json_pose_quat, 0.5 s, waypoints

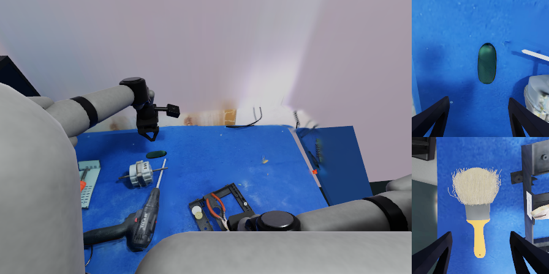R 215 -36 72, 0 0 -100, 96 26 0, 59. L 582 257 114, 2 -1 -100, -98 -19 -2, 60. Base. Camera 62 61 643, 69 0 -73, 0 -100 0
{"right": {"position": [0.215, -0.036, 0.072], "rotation": [0.003, -0.607, -0.795, -0.001], "gripper": 0.059}, "left": {"position": [0.582, 0.257, 0.114], "rotation": [0.003, -0.771, 0.636, -0.008], "gripper": 0.060}, "base": [0.000, 0.000, 0.000]}

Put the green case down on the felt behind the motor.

{"right": {"rotation": [0.002, -0.607, -0.795, -0.001], "gripper": 0.061}, "left": {"position": [0.579, 0.256, 0.112], "rotation": [-0.003, -0.773, 0.634, -0.004]}}
